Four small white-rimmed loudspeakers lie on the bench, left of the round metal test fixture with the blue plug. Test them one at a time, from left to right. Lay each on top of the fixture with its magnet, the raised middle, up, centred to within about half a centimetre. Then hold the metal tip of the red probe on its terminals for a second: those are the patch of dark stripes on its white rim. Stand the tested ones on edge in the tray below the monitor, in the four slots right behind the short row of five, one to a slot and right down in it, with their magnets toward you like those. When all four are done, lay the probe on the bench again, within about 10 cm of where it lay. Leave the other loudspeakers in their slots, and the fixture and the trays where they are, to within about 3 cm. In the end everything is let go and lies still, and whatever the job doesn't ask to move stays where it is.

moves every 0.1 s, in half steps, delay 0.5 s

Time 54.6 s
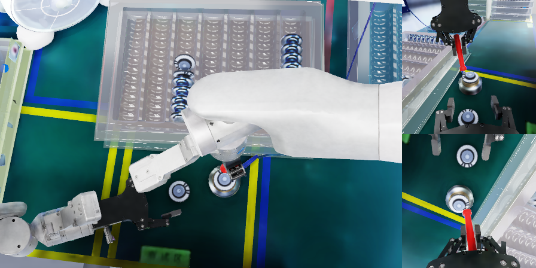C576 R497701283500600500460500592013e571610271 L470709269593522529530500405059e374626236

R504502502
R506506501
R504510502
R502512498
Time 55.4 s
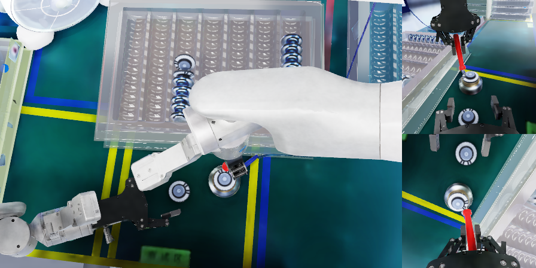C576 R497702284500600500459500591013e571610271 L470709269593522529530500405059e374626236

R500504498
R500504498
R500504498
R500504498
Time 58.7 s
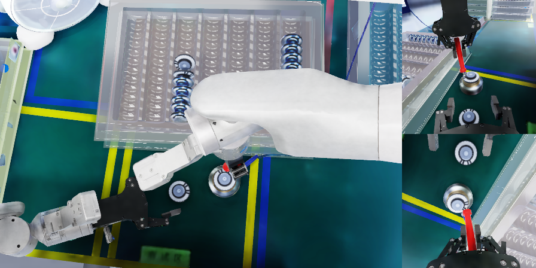C576 R498703284500600500460500592013e571611271 L470709269593522529530500405059e373627233

R500504498
R500502498
R500494498
R500486498
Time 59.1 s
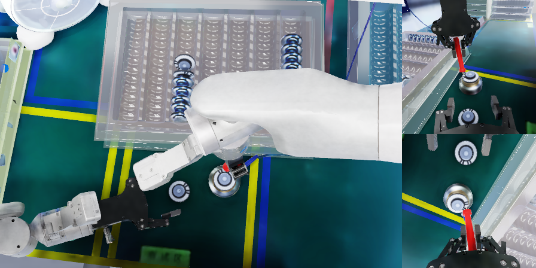C576 R498703284500600500460500592013e572611271 L470709269593522529530500405059e374627233

R524470496497500508490 L519504508
R550460497494502519490 L540508514
R595474500487504531490 L562508520
R624490497482502540490 L571512523
R626504497482506536490 L566510521
R610512495485508530490 L558510520
R578512496488506521490 L546510517
R556508496491506513490 L538508514
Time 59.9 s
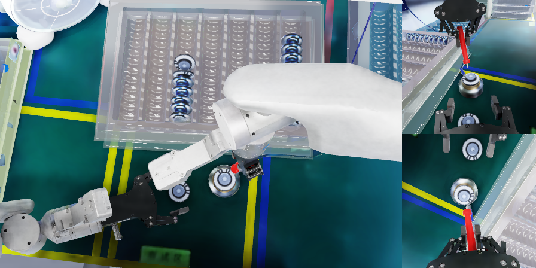C576 R506698282486599494457499590013e587609263 L476712271593523529530500405059e376631235

R526504497497504506490 L525506512
R510502499 L519502510
L509502507
L505500506
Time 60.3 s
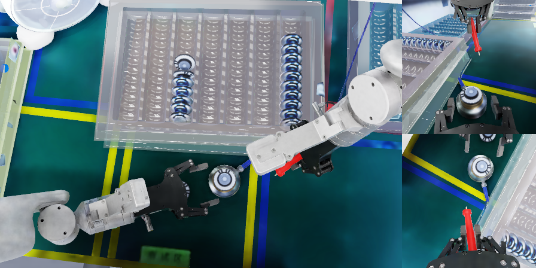C576 R527699281464592484459499591013e608610245 L488714274593523529529500404059e380638239

L500500504
hold
hold
hold
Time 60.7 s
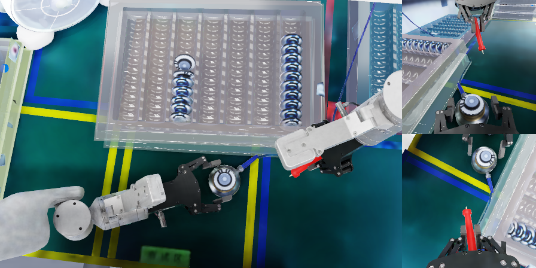C576 R530699281461591483460500592013e611611241 L492715275593523529529500404059e382641240

hold
hold
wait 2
L502500500500500500460
L500500500500500500460
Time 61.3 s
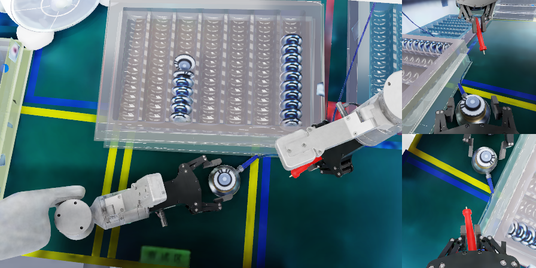C576 R530699281461591483460500592013e611611241 L492715276593523529530500405059e382641241

L500500500500500500460
L500500500500500500462
L500500500500500500462
L500500500500500500462
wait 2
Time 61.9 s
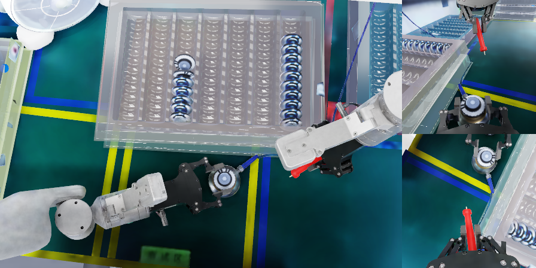C576 R530699281461591483460500592013e611611241 L492715276593522529530500405039e382641241

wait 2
L500480500502506504490
L498458500507510509490
L493432515518522520490
L492416525525532530490
L487422550532538535490
L486438558536542539490
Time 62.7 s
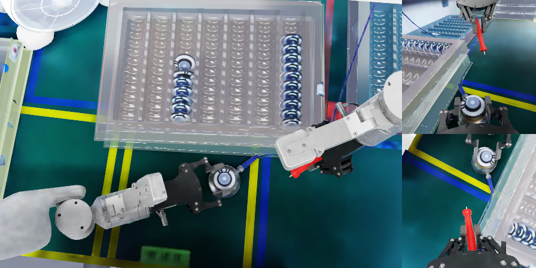C576 R530699281461591483460500592013e611611241 L492714276593524527528500404039e381638241

L483456570538542540490
L483468572536542541490
L484480576534542539490
L486484576534542539490
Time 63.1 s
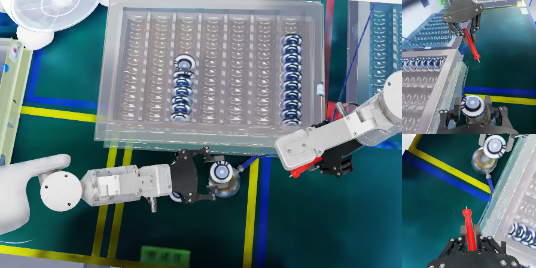C576 R530699281461591483460500592013e611611241 L490701279591540511503518402039e377628242

L486490576536542541490
L486492576536544541490
L485496574532544541490
L485500572532542541490
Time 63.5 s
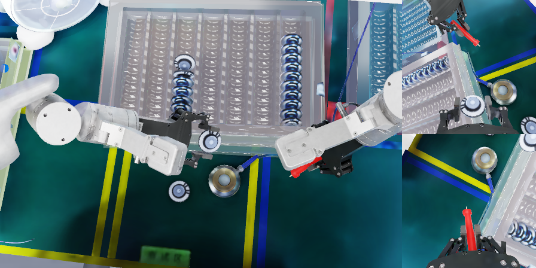C576 R530699281461591483460500592013e611611241 L486696291578563498468536412039e379622249

L485504572534544541490
L483506570532544541490
L483508568530542539490
L483508568530542539490
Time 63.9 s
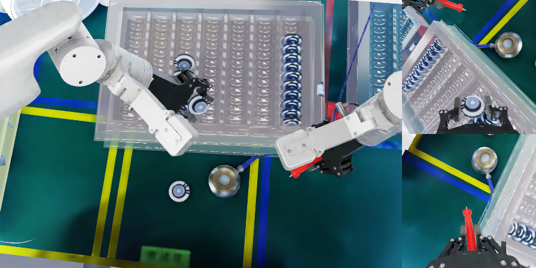C576 R530699281461591483460500592013e611611241 L481694308549587495427538443039e389619264

L486510556526534534490e552466533
L489508545521528528490e543466526
L488504535516520522490
L494504521509514513490
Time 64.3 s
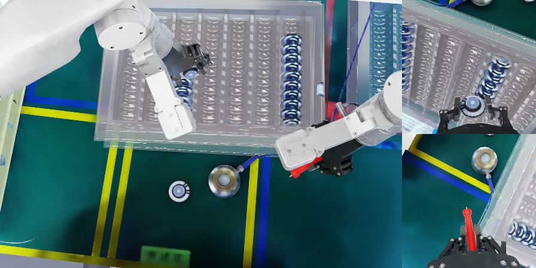C576 R530699281461591483460500592013e611611241 L478695322524597505407525474039e399615274

L497504508505508508490
hold
hold
hold
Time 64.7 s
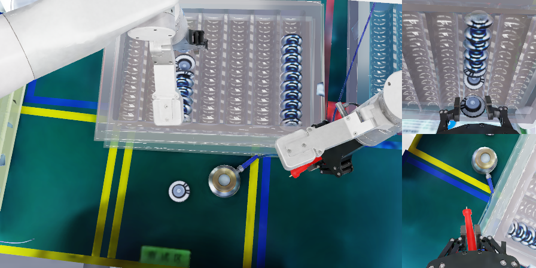C576 R530699281461591483460500592013e611611241 L475697333504598519400505500039e409610280

hold
hold
hold
hold
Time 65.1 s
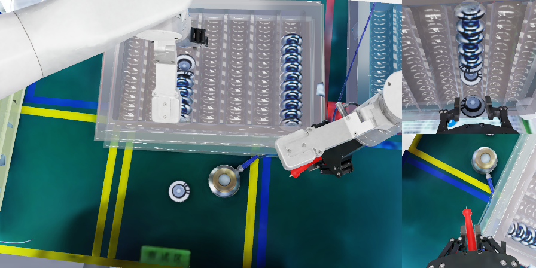C576 R530699281461591483460500592013e611611241 L474697335501597522400500505039e411610281

L500514502
L500528504
L498534500
L498532498
L499522488
L500514478
L497506474e492486497
L495502474e490482497
L497498494
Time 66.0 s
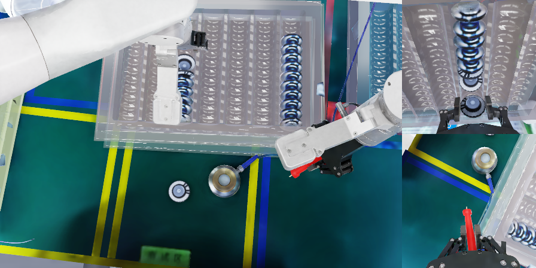C576 R530699281461591483460500592013e611611241 L474702336501597523400500505039e412611281

L497502510
L499508512
L501514506
L500516502
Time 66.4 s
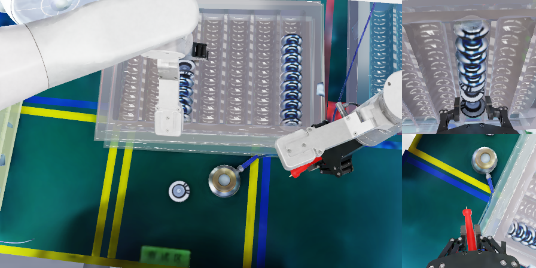C576 R530699281461591483460500592013e611611241 L475704331501597523400500505039e411611281

L500512500
L500508498
L500504498
hold
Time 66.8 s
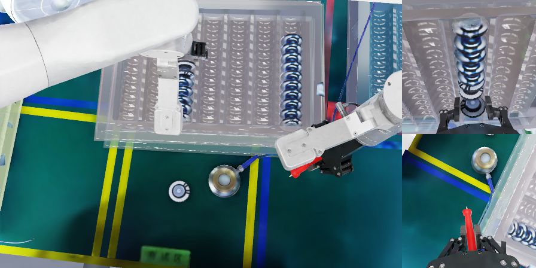C576 R530699281461591483460500592013e611611241 L474705333501597523400500505039e412611281

hold
L500502500500500498514
L500502500500500498512
L498500500500498500510
